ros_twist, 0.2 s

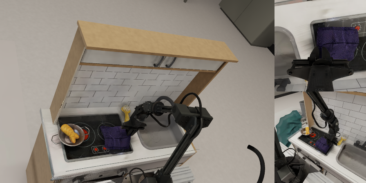R 255 -48 105, 0 1 -100, 12 99 1, 9. Camera -203 498 912, 54 -54 -65, -34 -84 42

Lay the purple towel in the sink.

twist: {linear: {x: -0.002, y: 0.002, z: -0.003}, angular: {x: 0.01, y: 0.00, z: 0.05}}
gripper: {position: 0.000}
